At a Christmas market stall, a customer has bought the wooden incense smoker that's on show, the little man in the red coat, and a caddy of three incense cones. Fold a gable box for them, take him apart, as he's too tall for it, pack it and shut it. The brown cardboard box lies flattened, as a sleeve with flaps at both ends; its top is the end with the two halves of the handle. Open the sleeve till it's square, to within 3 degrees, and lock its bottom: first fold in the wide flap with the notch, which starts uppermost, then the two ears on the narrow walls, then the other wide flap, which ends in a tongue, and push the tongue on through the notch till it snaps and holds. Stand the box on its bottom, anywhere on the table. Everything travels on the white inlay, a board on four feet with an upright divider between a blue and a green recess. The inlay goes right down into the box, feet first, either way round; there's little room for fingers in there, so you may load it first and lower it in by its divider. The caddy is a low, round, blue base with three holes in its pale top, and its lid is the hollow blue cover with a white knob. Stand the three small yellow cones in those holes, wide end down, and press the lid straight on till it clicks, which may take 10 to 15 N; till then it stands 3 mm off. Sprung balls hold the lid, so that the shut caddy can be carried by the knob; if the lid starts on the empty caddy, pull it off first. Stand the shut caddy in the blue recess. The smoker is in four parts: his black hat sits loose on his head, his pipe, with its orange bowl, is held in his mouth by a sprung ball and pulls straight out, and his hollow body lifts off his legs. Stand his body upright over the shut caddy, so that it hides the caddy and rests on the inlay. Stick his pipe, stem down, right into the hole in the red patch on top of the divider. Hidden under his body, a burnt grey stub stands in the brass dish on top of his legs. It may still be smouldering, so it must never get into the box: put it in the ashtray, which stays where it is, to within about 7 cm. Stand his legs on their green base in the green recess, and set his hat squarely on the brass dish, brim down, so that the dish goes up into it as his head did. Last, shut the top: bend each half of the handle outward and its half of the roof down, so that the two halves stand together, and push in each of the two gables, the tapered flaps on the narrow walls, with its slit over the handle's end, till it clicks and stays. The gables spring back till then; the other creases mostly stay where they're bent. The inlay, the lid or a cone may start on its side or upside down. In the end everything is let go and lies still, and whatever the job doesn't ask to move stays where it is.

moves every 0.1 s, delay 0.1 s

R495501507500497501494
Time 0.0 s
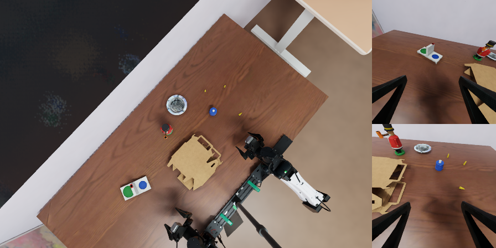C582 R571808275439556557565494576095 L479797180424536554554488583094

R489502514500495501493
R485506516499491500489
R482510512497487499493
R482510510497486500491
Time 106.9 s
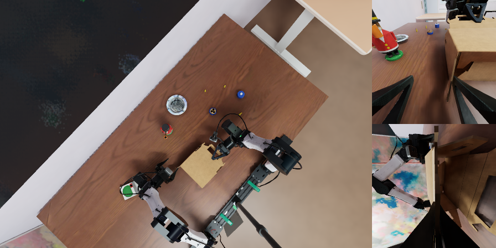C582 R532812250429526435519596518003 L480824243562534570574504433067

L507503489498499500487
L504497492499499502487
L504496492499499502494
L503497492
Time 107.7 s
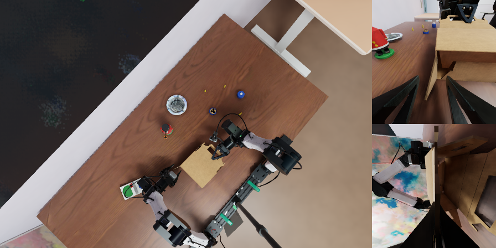C582 R532812250429526435519596518003 L486824238563534570574502433047

L504499499
hold
hold
L499502499
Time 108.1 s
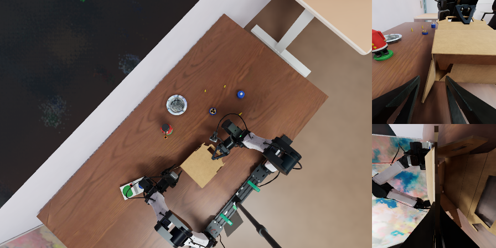C582 R532812250429526435519596518003 L487823238563534570574502433046

L499502499
L499502500
hold
hold
hold
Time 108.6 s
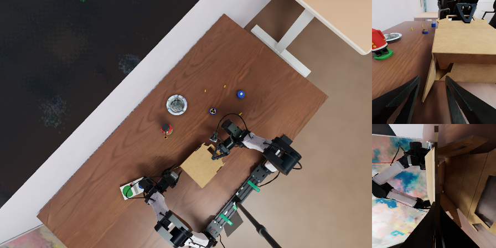C582 R532812250429526435519596518003 L487823238562535570574502433046

hold
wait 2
L501502504501501499500
L501505509502503498500
L504504511502503498500
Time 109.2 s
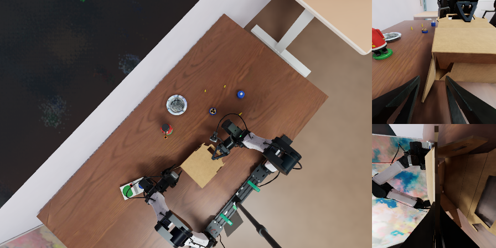C582 R532812249429526435519596518003 L487824238562536569574502433046

R501501499 L505505513502502499500
R501500499 L509506511501501497500
R500500499 L512505510499500494500
R499499499 L515503507497500492500
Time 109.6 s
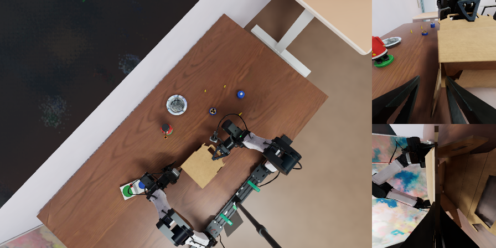C582 R533812249429526435519597518003 L489823243563535569572509431046

R499499499 L515500505497500492500
R499498499 L513498504498501493500
R499498499500499500498 L511496504499501494500
R499498499 L510493505500501496500
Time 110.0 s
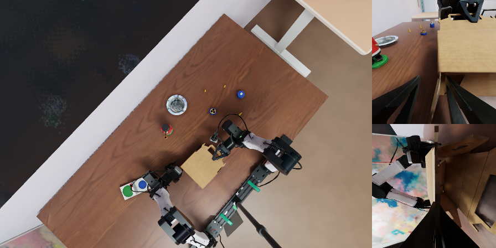C582 R533812249429525434518597518003 L492824245564535569572504431046

R498497499 L510492505501501496500
R497497500 L510490505501501496500
R497497499 L509491505501501496500
R498497500 L507492503500501496500
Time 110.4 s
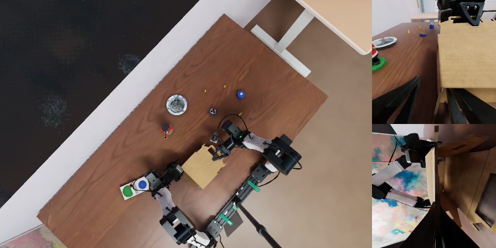C582 R533812248429525434518597518003 L494823246564535568572504431046

R498497500 L506494502500501496500
R498497500 L505495501501501497500
R498497500 L504495501501501497500
R498497500 L504495501502501498500
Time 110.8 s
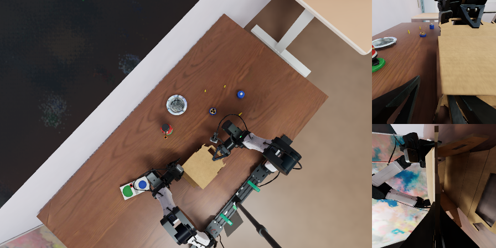C582 R533812248429525434518597518003 L494823247564535568572502431046

R498497500 L504495501502501498500
R498497500 L504495501502501498500
R498497500 L504496500
R498497500 L503496500
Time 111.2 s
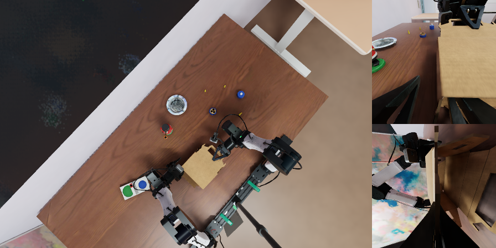C582 R533812248429525434518597518003 L495822247564534568572502431045

R498497500 L503496500
R498497500 L503496500
R498497501 L503496500
R498497501 L502497501
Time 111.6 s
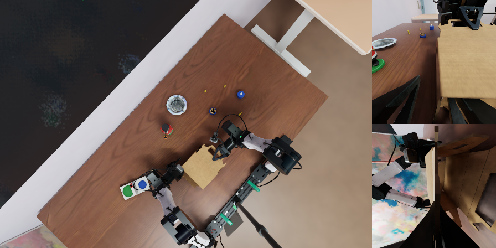C582 R533812248430525434518597518003 L495822247565534568572502431045

R497497501 L501497501
R497497501 L501497501
R497497501 L501498501
R497498502 L496499498
R498499503 L492501495500500500500
R498499504501501499498 L487502493501499502500
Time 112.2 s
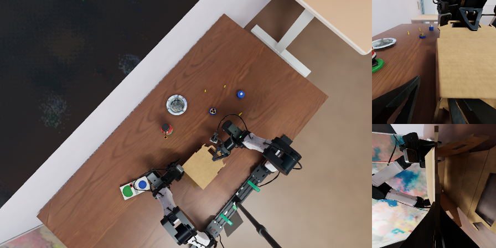C582 R533812248430525433518597518003 L496822246566533568572500430045

R497500506 L479504494502498504500
R496500507501503499498 L472503487502498505500
R496500507501503499498 L464502481502498505500
R497500506501503499498 L461502477503498507500
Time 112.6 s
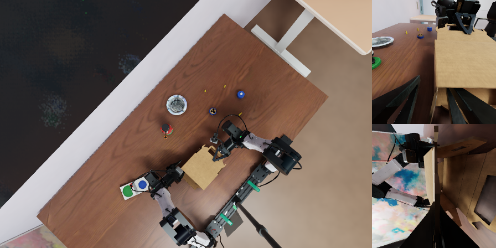C582 R533812248430525433518597518003 L494820242567532567571495430045

R498500506 L463506476504499510500
R498500505 L476509470500501514500
R498500505 L485511468496503516500
R498500504 L490512473495503516500
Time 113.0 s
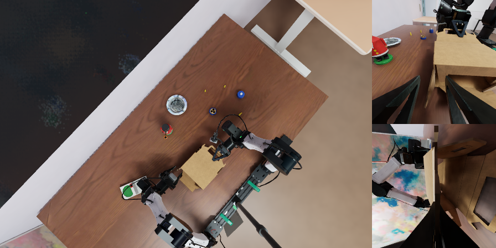C582 R533812248429525434518597518003 L488816235566532568573496431045

R499500503 L493509473494503516500
R499500502 L494509472492502514500
R499500502 L494510472490502512500
L493511474491502511500
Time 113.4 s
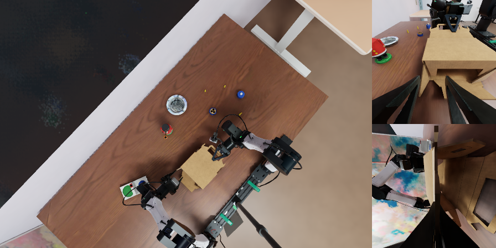C582 R533812248429526434519597518003 L489814230564539566571502429045

L493513476491501510500
L493514480492501508500
L493513481492501507500
L493512481492501507500
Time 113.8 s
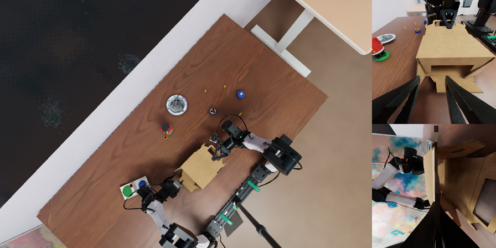C582 R532812248429526434519597518003 L489813226563545563570503429045

L493511480492501508500
L492511479492501508500
L492512481493500507500
L491513484494500506500
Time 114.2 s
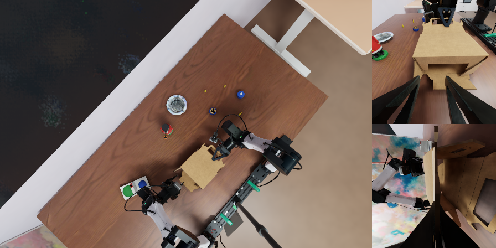C582 R532812248429526434519597518003 L490812224562548562569503428045

L492514486494500505500
L491513488495500505500
L491513488495500505500
L490513488495500505500
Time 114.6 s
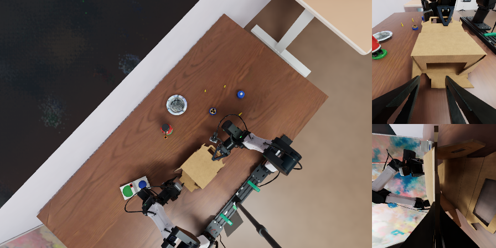C582 R532812248429526434519597518003 L490813223562549561569503428045

L492511490495501504500
L496509493496501503500
L498506497497501501500
L499504499
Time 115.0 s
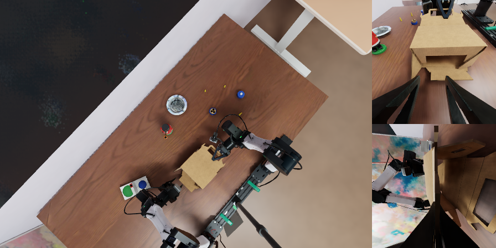C582 R532812248429526434519597518003 L488815220560554560569503428045

L499503500
L499502500
hold
hold
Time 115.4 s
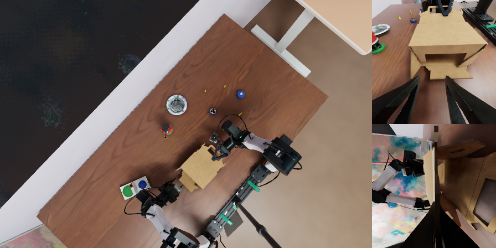C582 R532812249429526435519597518003 L488815220560555559569503428045

hold
L499499502
L499499502
L499499502
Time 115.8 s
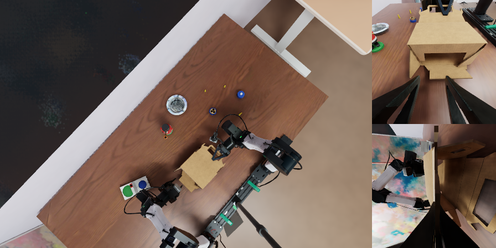C582 R532812249429526435519597518003 L488816220560554559569502428045

hold
hold
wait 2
R499500498 L498500507503498501515
R497500497 L495501513506496502515
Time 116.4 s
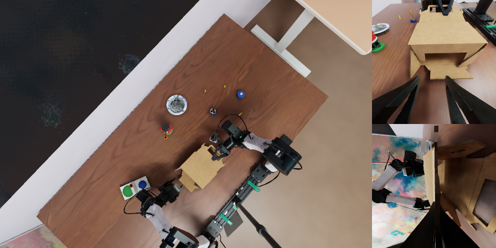C582 R532812249429526435519596518003 L488816220560555559569503428049

R497501495 L495501517507494501523
R499501491499499499498 L501501515505494498516
R502502489497498499498 L506500508502495495508
R506502485497497499498 L510498504500497494500
